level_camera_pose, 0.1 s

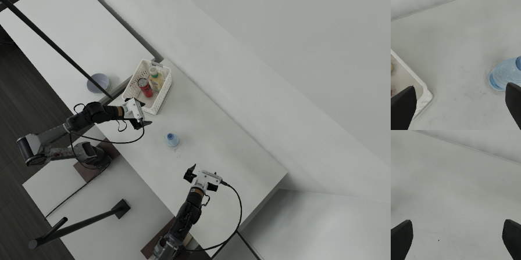R 37 862 31, 28 70 66, 92 0 -39, 87. L -231 838 291, 60 76 25, 37 1 -93, 88. Camera 1079, 0 97 25, 100 0 0
R509715258528570566592500461087 L442710323560576525537501407088

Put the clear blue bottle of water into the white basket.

R509716258527571565592501461088 L452713307563577515523500403088
